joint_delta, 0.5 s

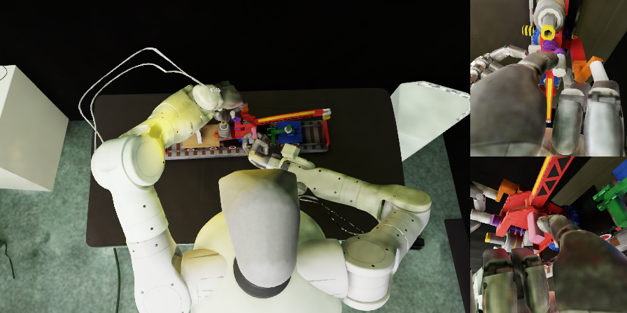R joints 51 -44 7 104 128 5 -9, 466 -29 161, 98 13 -16, 10 -98 -17, 13, tips -29 -86 195, -26 -104 195, -15 -76 99, 4 -80 92, 22 -87 79. L joints 132 -12 -64 84 -67 -8 14, 517 42 223, 0 0 -100, 73 -69 0, 15, tips -31 92 191, -30 114 191, -12 79 97, 5 80 91, 24 86 80. Camera 3 52 1301, 32 -1 -95, -7 -100 -1

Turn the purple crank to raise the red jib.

R500500500500500500500489t500501500i500500500m500500500r500500500 L510492496521497495493487t500500500i500500500m500500500
